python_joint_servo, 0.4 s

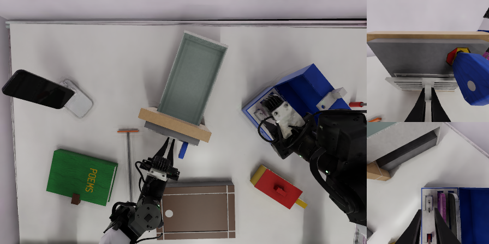R joints 18 126 104 -40 -11 -21, 501 -203 101, 37 33 -87, 66 -75 0, 25. L joints -45 128 62 52 -26 -7, 442 55 85, 92 -32 -23, -33 -94 0, 10. Camera 537 8 599, -8 2 -100, 0 -100 -2
right.servo_j([0.308, 2.201, 1.811, -0.697, -0.192, -0.360])
right.gripper.move(0.025)
left.servo_j([-0.788, 2.236, 1.080, 0.901, -0.453, -0.120])
left.gripper.move(0.010)

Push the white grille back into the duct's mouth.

right.gripper.move(0.024)
left.servo_j([-0.774, 2.182, 1.150, 0.657, -0.424, -0.158])
left.gripper.move(0.000)
